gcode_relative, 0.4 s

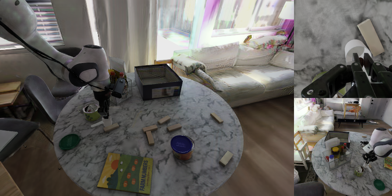R 552 -35 65, -1 -2 -100, -83 -56 2, 12. Camera 216 -513 565, 67 46 -58, 57 -82 1

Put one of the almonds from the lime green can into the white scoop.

G91 G1 X-0.2 Y-0.4 Z0.5 A0.0 B0.0 C0.0 S0.0
